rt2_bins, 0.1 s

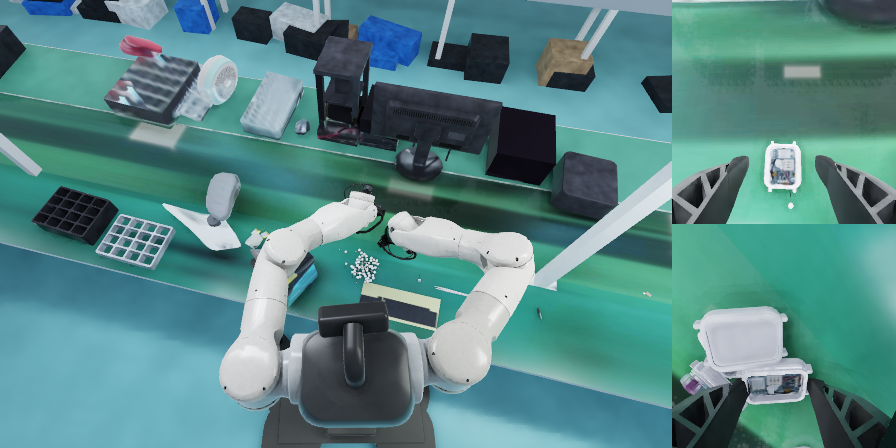R 510 -194 25, 44 0 -90, -46 86 -22, 44. L 600 -108 63, 53 -20 -82, -35 -94 0, 51. Camera -110 26 1211, 49 -2 -87, -7 -100 -2

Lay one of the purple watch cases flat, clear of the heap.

0 128 128 132 127 129 128 147 128 128 128 128 128 128 93
